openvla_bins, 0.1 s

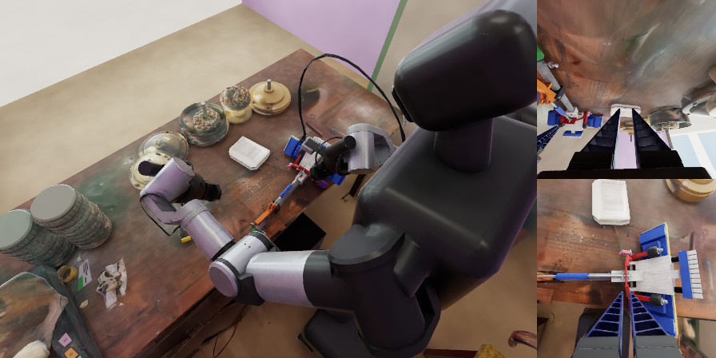R 157 -31 978, -34 13 93, 62 -72 33, 14. L -184 32 926, 18 11 98, -93 -32 21, 23. Camera 910, 0 -53 -85

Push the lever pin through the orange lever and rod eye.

128 128 128 128 128 128 34 122 132 127 122 123 106 58
